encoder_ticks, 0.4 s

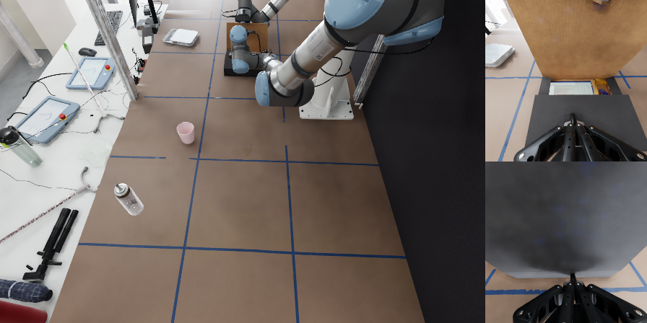R joints 47 -82 69 7 135 -2, 425 -388 39, 2 66 -75, 100 -3 0, 0. L joints -25 -160 -46 -144 -114 7, 430 -238 71, -2 -56 -83, -100 3 0, 0. Camera 372 1111 1020, 2 -57 -82, -100 -3 -1
2580,1115,2838,2131,3580,2025,0,1761,233,1526,412,756,2124,0

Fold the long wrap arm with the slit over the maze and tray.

2580,1115,2838,2131,3580,2025,0,1763,222,1546,415,760,2128,0
